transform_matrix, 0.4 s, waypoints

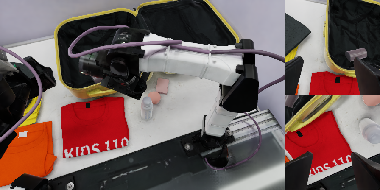R 204 -43 203, 47 -12 -87, -58 -79 -20, 66. L 293 202 267, 97 -8 -24, -2 -97 25, 91. Camera -117 -8 719, 47 -15 -87, -31 -95 -1
right matrix: 0.663 -0.583 0.470 0.204 -0.604 -0.787 -0.124 -0.043 0.442 -0.201 -0.874 0.203; gripper: 0.066
left matrix: 0.250 -0.021 0.968 0.293 0.236 -0.968 -0.082 0.202 0.939 0.249 -0.237 0.267; gripper: 0.091

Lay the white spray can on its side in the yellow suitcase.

right matrix: 0.605 -0.459 0.650 0.165 -0.437 -0.874 -0.211 -0.067 0.665 -0.157 -0.730 0.192; gripper: 0.065
left matrix: 0.249 -0.021 0.968 0.293 0.236 -0.968 -0.081 0.202 0.939 0.249 -0.236 0.268
